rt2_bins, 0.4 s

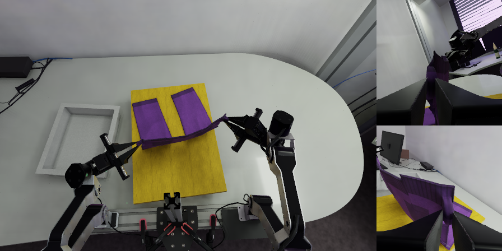R 279 -186 303, 63 71 -30, 77 -60 20, 12. L 202 127 303, 39 -89 22, -83 -45 -34, 11. Camera -100 -25 1004, 46 -3 -89, -5 -100 1

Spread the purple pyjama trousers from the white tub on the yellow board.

0 95 119 105 134 119 122 255 95 120 106 153 124 99 255
